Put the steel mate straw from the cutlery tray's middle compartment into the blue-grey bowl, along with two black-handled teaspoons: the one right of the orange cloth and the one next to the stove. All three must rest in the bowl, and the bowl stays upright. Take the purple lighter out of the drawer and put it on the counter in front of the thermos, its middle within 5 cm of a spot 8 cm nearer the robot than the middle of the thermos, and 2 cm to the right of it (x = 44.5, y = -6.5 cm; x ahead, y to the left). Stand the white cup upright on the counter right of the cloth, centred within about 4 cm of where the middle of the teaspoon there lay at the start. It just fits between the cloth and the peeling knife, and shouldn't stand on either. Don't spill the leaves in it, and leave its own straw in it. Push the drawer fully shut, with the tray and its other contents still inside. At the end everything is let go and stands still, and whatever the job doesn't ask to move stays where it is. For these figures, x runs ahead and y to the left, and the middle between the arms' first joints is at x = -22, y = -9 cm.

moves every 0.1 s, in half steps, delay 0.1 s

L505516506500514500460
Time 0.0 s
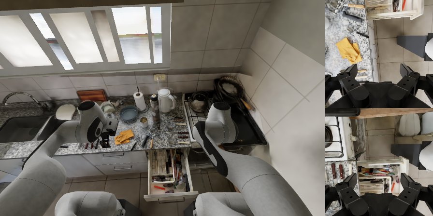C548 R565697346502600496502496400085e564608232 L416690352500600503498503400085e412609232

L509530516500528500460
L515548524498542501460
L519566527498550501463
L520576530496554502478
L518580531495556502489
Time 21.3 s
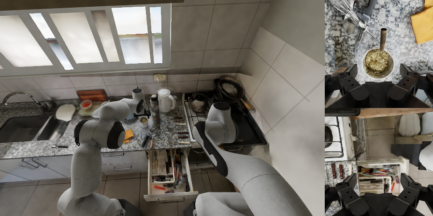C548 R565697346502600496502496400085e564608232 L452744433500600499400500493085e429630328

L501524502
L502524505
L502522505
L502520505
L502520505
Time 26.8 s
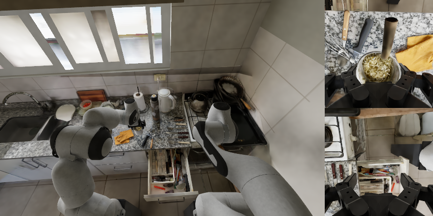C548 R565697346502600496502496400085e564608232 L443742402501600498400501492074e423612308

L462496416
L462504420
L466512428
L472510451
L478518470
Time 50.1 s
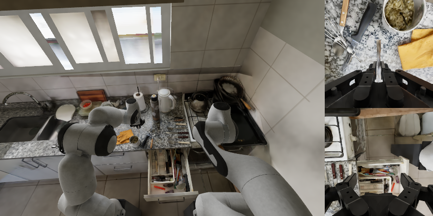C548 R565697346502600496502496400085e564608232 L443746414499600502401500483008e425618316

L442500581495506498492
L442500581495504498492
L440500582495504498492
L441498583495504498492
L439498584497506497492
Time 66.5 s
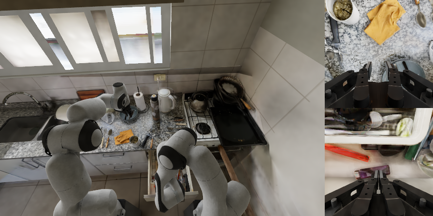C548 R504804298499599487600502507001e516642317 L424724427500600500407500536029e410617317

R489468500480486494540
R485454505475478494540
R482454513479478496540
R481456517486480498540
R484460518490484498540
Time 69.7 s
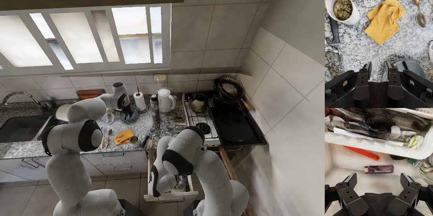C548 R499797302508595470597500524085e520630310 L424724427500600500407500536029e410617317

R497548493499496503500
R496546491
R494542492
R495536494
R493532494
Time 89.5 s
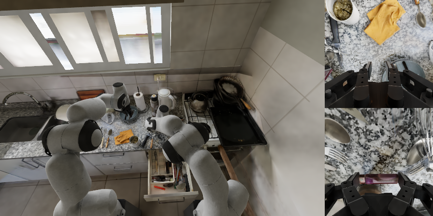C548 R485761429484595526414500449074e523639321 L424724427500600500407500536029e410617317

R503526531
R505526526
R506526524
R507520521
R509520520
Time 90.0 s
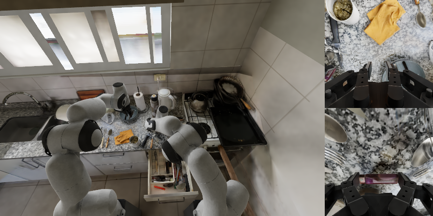C548 R485765430485595526414500449074e522642323 L424724427500600500407500536029e410617317

R509520520
R509518520
R507514521
R508510523
R506506524503502503514
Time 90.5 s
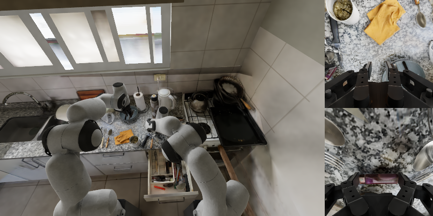C548 R485767430485596525414500449074e522643324 L424724427500600500407500536029e410617317

R506506524503502503511
R508506523503502503511
R506506519503500501507
R506506513
R501504506
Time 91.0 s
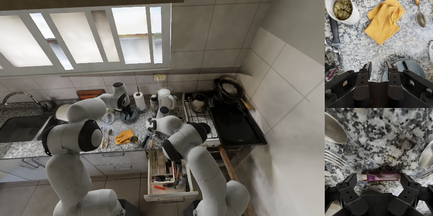C548 R486767432484595526413499450085e523644325 L424724427500600500407500536029e410617317

hold
hold
hold
R504496498
R504496498
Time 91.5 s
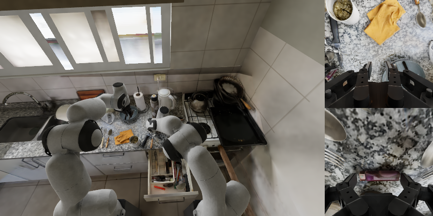C548 R485768433484595527413499450085e524645326 L424724427500600500407500536029e410617317

R504498498
R504498498
R504498498
R504498498
R504498498
R504498498
R503498497
R503498497
R500498496
R500498496
R500498496
R500498496
R500498496
R500492496
R500486496
R500482496
R500478496
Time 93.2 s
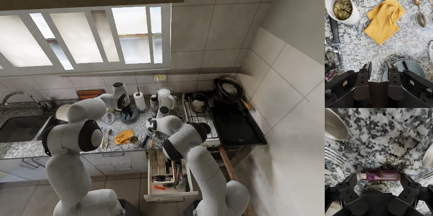C548 R486767433484595527414500449085e524645326 L424724427500600500407500536029e410617317

R501480493
R500486491
R501492488
R501496488
R501496488
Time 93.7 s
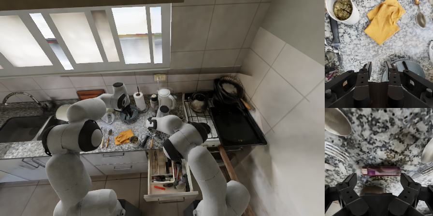C548 R486765434484595528414500449085e524644325 L424724427500600500407500536029e410617317

R501496488
R500494489
R500494491
R499496494
hold
hold
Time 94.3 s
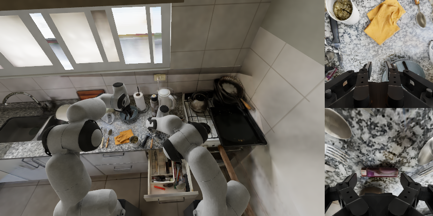C548 R486764432484595527414500449085e524643324 L424724427500600500407500536029e410617317

hold
hold
hold
hold
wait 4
R501484502
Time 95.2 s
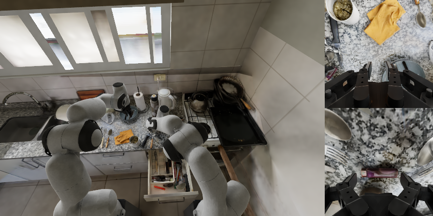C548 R486764432484595526414500449085e524642324 L424724427500600500407500536029e410617317

R502466499
R507440497
R514420492
R537422490501488502460
R559430489502474504460
R578450494502460505460
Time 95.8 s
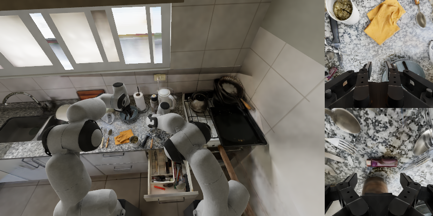C548 R488754434484595528415501448075e527637322 L424724427500600500407500536029e410617317

R591466497503454507460
R593478507503452512470
R586484512504452514480
R577490520504454514495
R569494526505456515500
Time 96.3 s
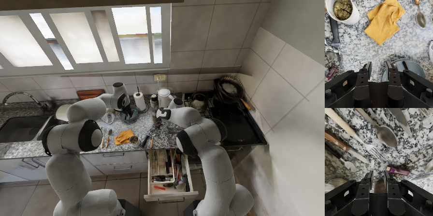C548 R508749435475594523434500425022e542631325 L424724427500600500407500536029e410617317

R563498533505460515500
R559498544505462515500
R557502553507462516500
R556510562507462516500
R556520567510460517500
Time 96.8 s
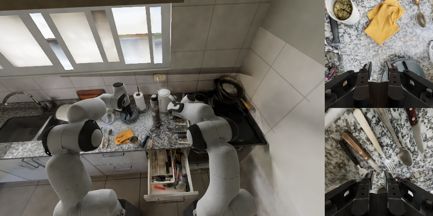C548 R522749438467593516452498412022e553631328 L424724427500600500407500536029e410617317

R553524570510462517500
R534522561509472516500
R526520558507474516500
R518516555508476514500
R517512552508478514500
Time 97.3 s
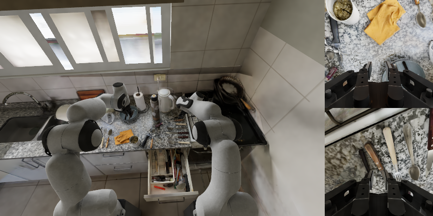C548 R534752444460591509471497404022e561638334 L424724427500600500407500536029e410617317

R510508546508484512500
R512508541507484510500
R511508539507486510500
R513508538509486509500
R515508537509486509500
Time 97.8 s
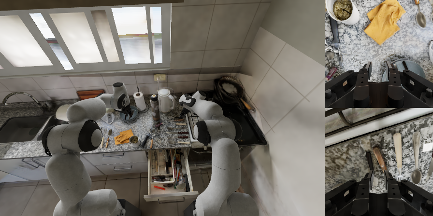C548 R537753447457590507478497402022e563642337 L424724427500600500407500536029e410617317

R511508534508488507500
R510506533506488508500
R510506533508486507500
R510506533508486507500
R509506531508490507500
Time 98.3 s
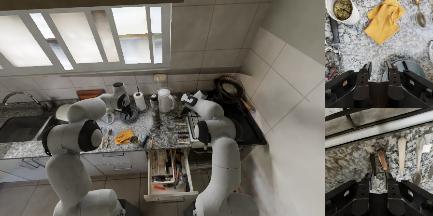C548 R540753449456590505483498401022e565644338 L424724427500600500407500536029e410617317

R506506528507492506500
R502506525507494506500
R500506524505494506500
R500504524505494506500
R500504524507494506500
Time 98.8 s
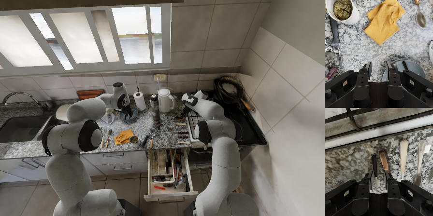C548 R540753449455589505484498401022e566646339 L424724427500600500407500536029e410617317

R504504523506494504500
R503504516503496503500
R502502510
R497498503
R496496500
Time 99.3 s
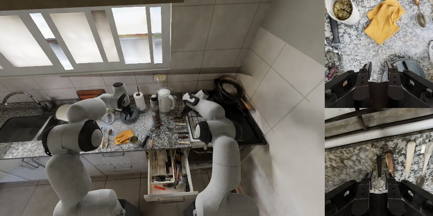C548 R541754452453588506486500401022e567649340 L424724427500600500407500536029e410617317

R497496497
R498498496
R500498496
R500498496
R500498496
R500498496
R500498496
R500498496
R485506500
R470514507500498500500
R464524507
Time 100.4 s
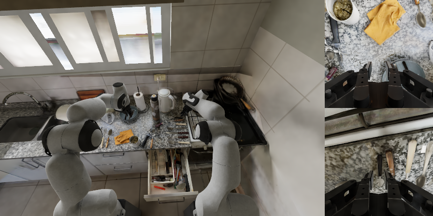C548 R540754453453588506487500401022e567649341 L424724427500600500407500536029e410617317

R464534512
R470540516
R478542519
R487534521
R490530522502506499500
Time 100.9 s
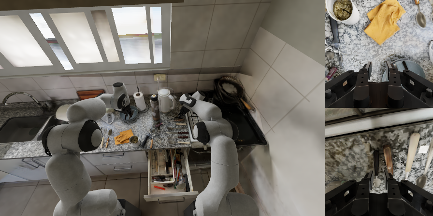C548 R534758451453588503490499401022e565651342 L424724427500600500407500536029e410617317

R490526522504506498500
R488522523504506498500
R487524521504506498500
R487524519503506501500
R488522518503506501500
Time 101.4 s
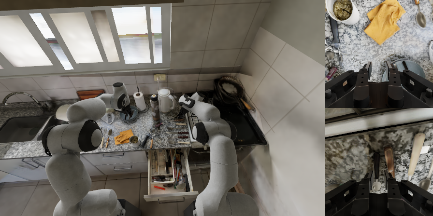C548 R533762452453588504490499400022e564654342 L424724427500600500407500536029e410617317

R491522519503506501500
R491522519503506501500
R491518519503506501500
R491514519504506500500
R493512518503506501500
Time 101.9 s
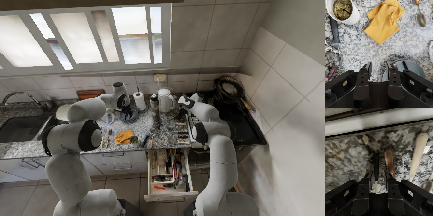C548 R532763452453588504490499400022e564655343 L424724427500600500407500536029e410617317

R493512518502506499500
R495512518502506499500
R495512518502506499500
R496510515
R497508512
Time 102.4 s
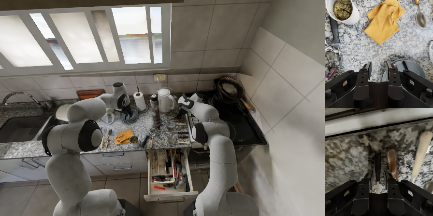C548 R532764453453588505489499401022e564656343 L424724427500600500407500536029e410617317

R499504507
hold
hold
R502496499
R501496497
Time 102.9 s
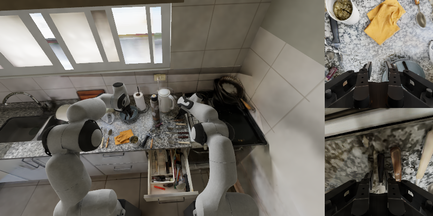C548 R531765454453588506487500401022e563658344 L424724427500600500407500536029e410617317

R501498497
R501498497
R501498497
R500498496
R500498496
R500498496
R500500496
R500502496
R500502496
R501502497
R501502497500500500478
R501502497500500500478
R500502496500500500480
R500502496500500500490
R500502496500500500490
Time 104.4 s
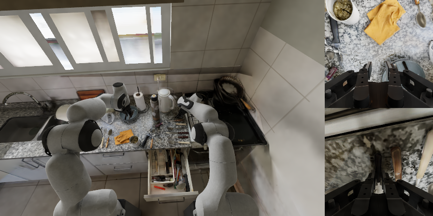C548 R531765454453588506487500401011e563658344 L424724427500600500407500536029e410617317

R500502496500500500490
R500502496
R500502496
R500502496
R500502496
R503484492
R503468488
R504440480
R505414478
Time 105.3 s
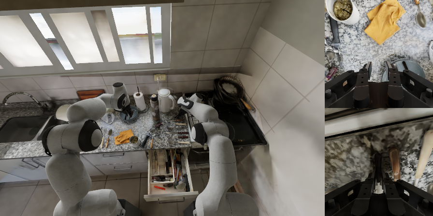C548 R531764453454588506487500401011e563655343 L424724427500600500407500536029e410617317

R506420484
R505440487
R507464490
R506482493
R505490498
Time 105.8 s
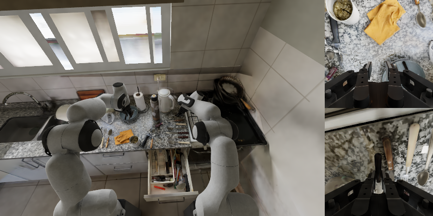C548 R531756451454589506488501401011e563648340 L424724427500600500407500536029e410617317

R503488501
R502486504
R499486503
R498488501
R496492502
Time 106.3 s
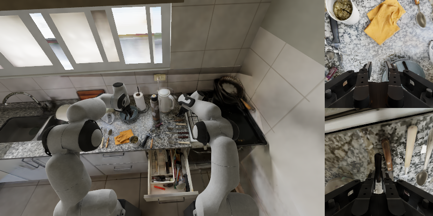C548 R532755451454589506487500401011e564648340 L424724427500600500407500536029e410617317

R496496502
hold
R497502503
R497502503
R498502505
R498502505
R498502505
R498502505
R498502505
R499502503
R499504503
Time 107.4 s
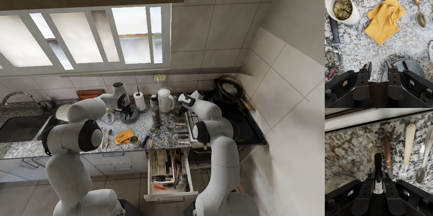C548 R532754451453588506487500401011e564647340 L424724427500600500407500536029e410617316

R499504503
R499504503
R493490490500490500490 L514496492502502499500
R486478478500482500490 L529494481504504498500
R475460463502470499490 L548490465505506498500
R466444449504460498490 L563486450507510497500
R461434437503454497490 L569482434507512497500
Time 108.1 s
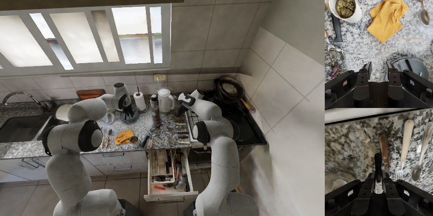C548 R529752449451587502494499400011e564646339 L429724427502600501407501537029e411616316

R458432427502450495490 L569476425508512499500
R458438420503448492490 L566474422508512499500
R455446415505446491490 L564476423510512498500
R455458413504446489490 L562478424510512498500
R451464410504446489490 L561480425510512498500
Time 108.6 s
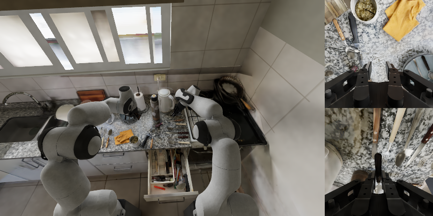C548 R518740439450586488522500402011e562641336 L443721418505600506410502544029e414611308

R450470413504448489490 L561480425510512498500
R448474414505448491490 L561480427510512498500
R449480415505448491490 L561480427510512498500
R448484418505448491490 L561480427511512500500
R449486420505450491490 L563482430511514500500
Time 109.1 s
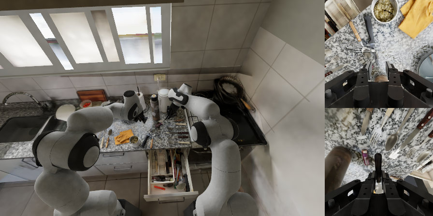C548 R505735427455586475549501413011e558637334 L457719408509599511414503551029e418607299

R448486423507450490490 L565484434511514500500
R452486427507452490490 L568494446510512498500
R462486434507456490490 L565502460508510499500
R480488450507466490490 L546504471506506499500
R491490460507470490490 L538510483
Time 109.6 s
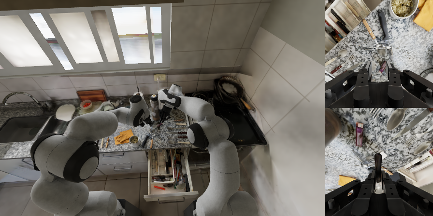C548 R491733415463586464571501429011e552636332 L472718399513598515419501559029e420605293

R498492466505474491490 L532514494
R500492470505476491490 L532518499
R505494478505480491490 L525518502
R505494482507482492490 L523522507
R506494484507484492490 L521522513
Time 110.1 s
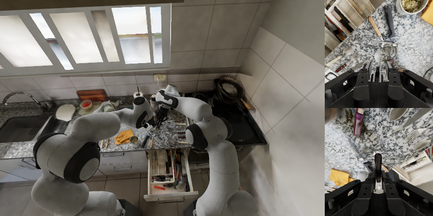C548 R488732412466586461577501436011e551636332 L477718398514598516419502559029e421606294

R506494484507484492490 L522522514
R506494484507484490490 L525520517
R509494485505486491490 L523516516
R512494488505488491490 L521516517
R514494492506488493490 L521516517
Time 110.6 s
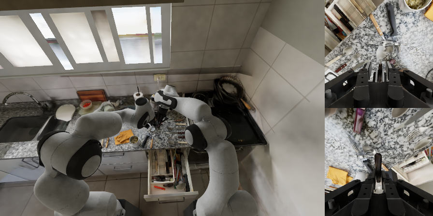C548 R486732410468586460578501438011e550636331 L479720399513598516419502559029e422606296

R516496493507490492490 L518516516
R516496493507490492490 L515514513
R512496492506492493490 L512512512
R507496490503494497490 L509510511
R504498489 L509508509
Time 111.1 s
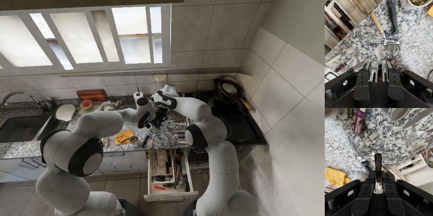C548 R487731411471588461581501441011e550635331 L481722400514598516419502559029e422607299

R504502489 L507508510
R504504494 L508506507
R503502497 L505506506
L502504504
R502500504
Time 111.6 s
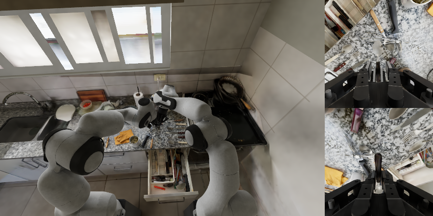C548 R488731409473588461582500442011e550634330 L482722401512598516419501558029e422608300

R501500506
R501500506 L497496499
R501502506 L497496499
R500502504 L497496499
R500500504 L497498499
L497498499
